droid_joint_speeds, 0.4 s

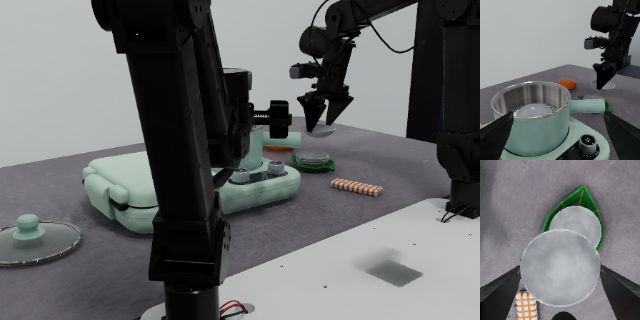R joints 3 94 76 -57 -2 -8, 349 -285 115, 22 4 -97, 18 -98 0, 78. L joints -51 72 16 58 -5 2, 245 30 194, 69 -72 -1, -72 -69 0, 87. Camera -440 593 361, 75 -61 -27, -63 -78 0

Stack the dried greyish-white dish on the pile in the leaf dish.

[-0.05, 0.02, -0.08, 0.10, 0.03, 0.17, 0.26, 0.00, 0.00, 0.00, 0.00, 0.00, 0.00, 0.00]
